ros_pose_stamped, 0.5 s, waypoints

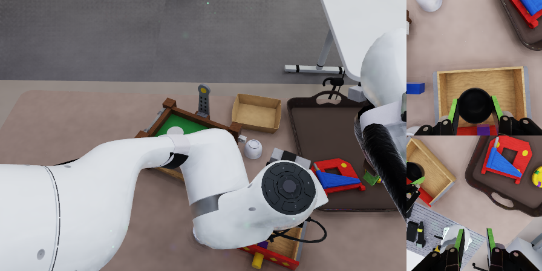R 346 -385 221, -11 4 -99, 49 -87 -9, 38. L 322 -188 74, 32 -11 -94, -34 -94 -1, 51. Camera 12 -52 743, 63 2 -78, 3 -100 0
right_pose: {position: {x: 0.3460, y: -0.3854, z: 0.2209}, orientation: {x: -0.965, y: -0.257, z: 0.051, w: 0.032}}
right_gripper: {position: 0.0377}
left_pose: {position: {x: 0.3216, y: -0.1876, z: 0.0736}, orientation: {x: 0.971, y: -0.170, z: 0.168, w: 0.025}}
left_gripper: {position: 0.0509}

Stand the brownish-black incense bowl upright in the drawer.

right_pose: {position: {x: 0.3465, y: -0.3847, z: 0.2214}, orientation: {x: -0.964, y: -0.258, z: 0.049, w: 0.035}}
right_gripper: {position: 0.0374}
left_pose: {position: {x: 0.3185, y: -0.1963, z: 0.0579}, orientation: {x: 0.970, y: -0.170, z: 0.169, w: 0.030}}
left_gripper: {position: 0.0113}
